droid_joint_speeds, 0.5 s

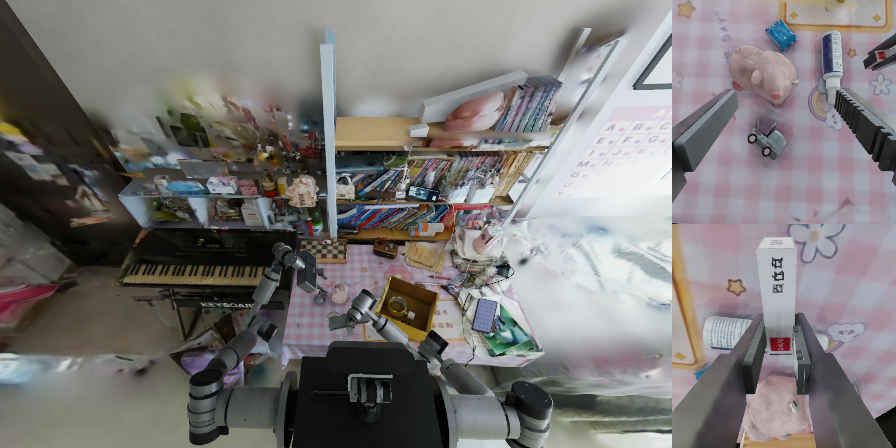R joints 147 -113 -136 -65 18 103 -139, 377 41 64, 30 9 -95, -25 97 2, 14. L joints -135 -94 117 -88 -44 107 39, 498 135 187, 5 -50 -87, -100 -9 -1, 61. Camera -112 44 1203, 70 4 -72, 4 -100 -2

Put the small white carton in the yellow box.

[-0.01, 0.18, 0.25, -0.64, -0.30, 0.44, 0.34, 1.00, 0.00, 0.00, 0.00, 0.00, 0.00, 0.00, 0.00, 0.34]
